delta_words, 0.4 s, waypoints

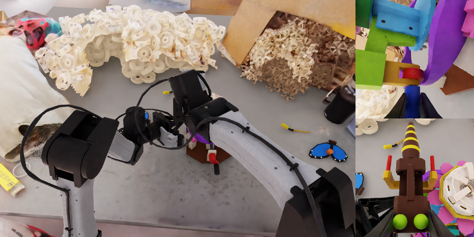R 39 529 473, 0 64 76, 100 0 1, 30. L 6 660 516, 81 21 55, 0 94 -35, 13. Camera 752, 0 78 62, 100 0 0

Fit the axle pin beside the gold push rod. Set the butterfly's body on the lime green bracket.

R left 1 away 9 cw 1 close 5 L right 0 tipaway 0 close 5
